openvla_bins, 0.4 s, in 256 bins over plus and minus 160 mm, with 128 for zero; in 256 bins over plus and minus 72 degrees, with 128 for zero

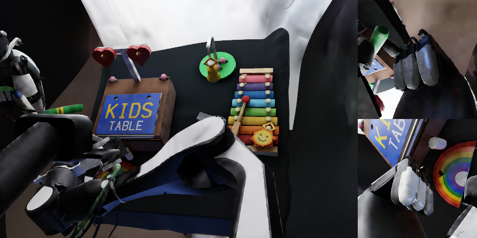R -158 115 819, 51 36 78, 39 71 -59, 73, tips 9 115 77, 9 18 83, 17 73 10, 36 72 1, 51 71 -11. L -304 -11 788, 79 57 21, -26 0 97, 14, tips 39 -90 71, 37 -49 73, 22 -73 14, 35 -72 0, 48 -70 -14. Camera 724, -22 -55 -80

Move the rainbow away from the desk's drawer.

129 133 135 128 128 128 202 128 128 128 128 128 128 128 128 128 128 128 128 128 128 128 128 128 128 128 128 128 0 128 128 128 128 128 128 128 128 128 128 128 128 128 128 128
